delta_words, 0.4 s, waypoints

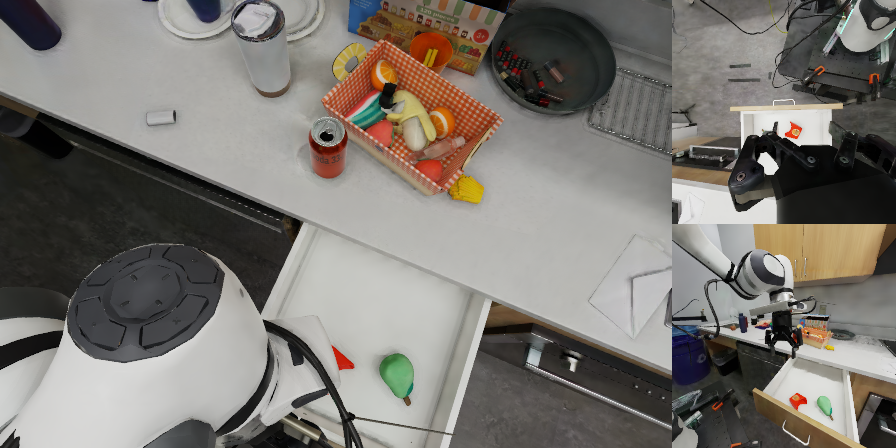R -79 510 -98, 3 93 -35, -90 18 40, 88. Camera 671, 0 96 29, 100 0 0

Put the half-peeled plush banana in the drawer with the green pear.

R right 20 up 3 away 47 tipaway 3 ccw 8 tipright 1
